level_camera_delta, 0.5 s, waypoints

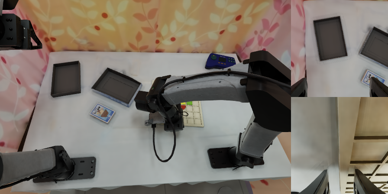R 156 577 200, 43 90 -2, 4 0 100, 28. L -310 290 313, -1 87 49, 100 -2 5, 70. Camera 595, 4 87 49, 100 -4 0

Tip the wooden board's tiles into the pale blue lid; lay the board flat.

R498504502501500501482 L500500500500500500501
